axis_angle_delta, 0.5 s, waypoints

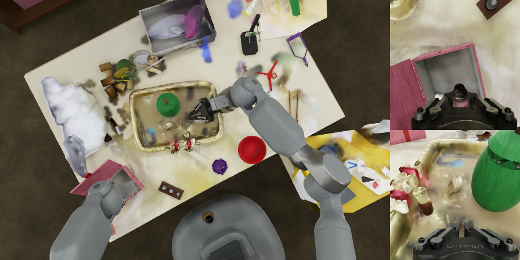R 590 -146 19, 13 66 -74, 98 -17 2, 8. L 461 216 81, 0 13 -99, -100 2 0, 23. Camera 469 -108 1263, 5 -3 -100, -47 -88 0

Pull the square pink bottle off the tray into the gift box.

right position: -0.8 -0.7 -1.4; rotation: -0.76 0.63 -0.16 1.8; gripper: 0.9
left position: 0.2 0.0 -1.8; rotation: 0.03 -1.00 -0.03 0.2; gripper: 0.0
